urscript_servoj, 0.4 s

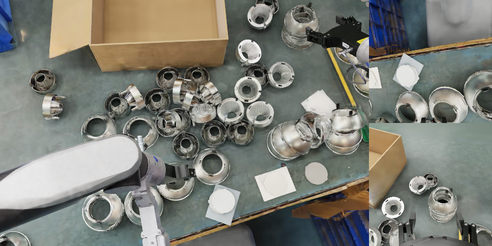R joints 26 56 -6 -101 60 62 -2, 567 -353 181, 80 17 -58, 23 -97 2, 69. L joints -103 40 109 -118 1 -12 -56, 302 25 82, 0 -35 -94, 0 94 -35, 27. Camera 174 32 874, 30 -5 -95, -16 -99 0
servoj([0.4585, 0.9712, -0.0984, -1.7609, 1.0516, 1.0752, -0.0376]) # right
rq_move(0) # right
servoj([-1.8008, 0.6905, 1.8941, -2.0595, 0.0227, -0.2181, -0.9780]) # left
rq_move(157) # left

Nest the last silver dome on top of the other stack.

servoj([-1.7782, 0.6492, 1.8978, -2.0237, 0.0360, -0.2081, -0.9641]) # left
rq_move(152) # left
